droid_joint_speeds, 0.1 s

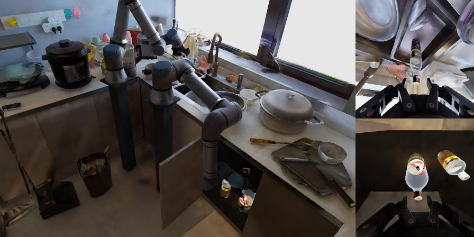R joints -14 16 67 -173 -45 -88, 172 -838 -419, 69 -18 -70, 26 97 0, 62. L joints 37 -73 134 -171 -50 -60, 531 16 181, 68 18 -71, -26 97 -1, 62. Camera -960 -1035 897, 65 47 -60, 60 -80 2

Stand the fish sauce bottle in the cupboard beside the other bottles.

[-0.36, -0.39, 0.54, 0.20, -0.02, -0.50, 0.30, 0.44, -0.66, -0.04, 0.45, -0.73, 0.59, 0.23]
